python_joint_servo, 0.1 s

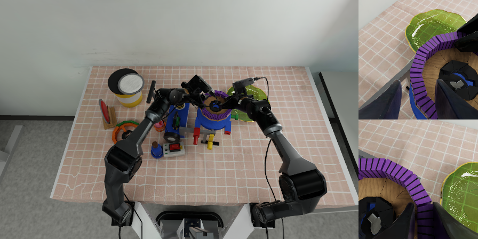R joints 16 94 -78 5 34 -8, 447 -165 219, 65 23 -73, 33 -94 1, 17. L joints -28 113 -109 -30 43 39, 452 -48 247, 46 -62 -63, -82 -58 -2, 34. Camera -42 36 947, 47 2 -88, 1 -100 -2
right.servo_j([0.279, 1.642, -1.368, 0.090, 0.589, -0.132])
right.gripper.move(0.017)
left.servo_j([-0.495, 1.976, -1.907, -0.520, 0.750, 0.689])
left.gripper.move(0.034)

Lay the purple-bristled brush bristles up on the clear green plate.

right.gripper.move(0.000)
left.servo_j([-0.469, 1.870, -1.797, -0.547, 0.730, 0.677])
